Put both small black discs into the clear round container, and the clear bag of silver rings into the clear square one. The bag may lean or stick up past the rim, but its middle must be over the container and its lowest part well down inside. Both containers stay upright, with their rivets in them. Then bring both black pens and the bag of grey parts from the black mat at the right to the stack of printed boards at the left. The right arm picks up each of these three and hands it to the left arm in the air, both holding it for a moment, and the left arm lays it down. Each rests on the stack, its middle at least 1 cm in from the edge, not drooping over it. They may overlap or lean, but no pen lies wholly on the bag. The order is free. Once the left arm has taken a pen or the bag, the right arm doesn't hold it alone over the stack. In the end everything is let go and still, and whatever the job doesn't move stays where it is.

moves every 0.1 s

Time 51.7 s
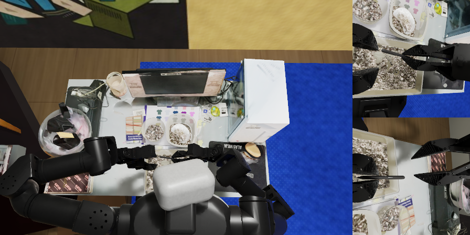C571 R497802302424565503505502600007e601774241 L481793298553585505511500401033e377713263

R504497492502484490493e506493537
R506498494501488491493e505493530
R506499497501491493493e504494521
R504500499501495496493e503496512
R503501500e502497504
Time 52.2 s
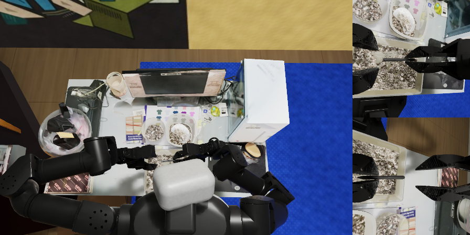C571 R499801300432573493489500599007e602771253 L481793298553585505511500401033e378714263

R502501499
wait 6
L507505499
L514509499
L512508497
L509508499
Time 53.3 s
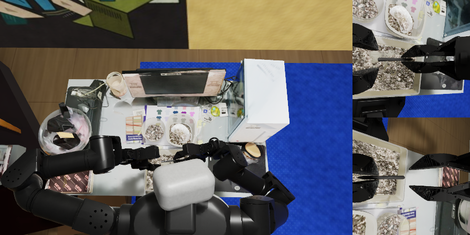C571 R500801300432573492489500599007e603771253 L485795298553585506511500401033e380715268

L508509500
L508509499
L507507499
L506505500
L505504500
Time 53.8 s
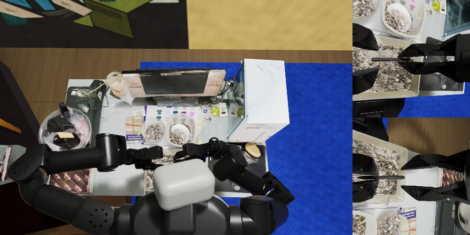C571 R500801300432573492489500599007e603771253 L489798298553585506511500401033e382717273

L504504500
L504504500
L504504500
L504504500
L503503500500500500467
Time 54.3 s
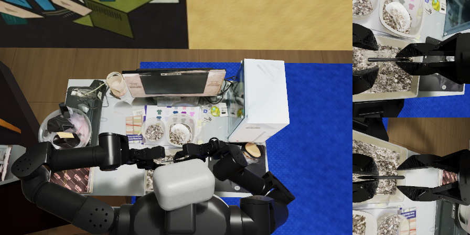C571 R500801300432573492489500599007e603771253 L490800299553585506511500401029e383718275

L501502499500500500467
L501501499500500500476
L500501500500500500493
L500500500500500500493
L500500500500500500493
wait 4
R499500500500500500517
R499500500500500500517
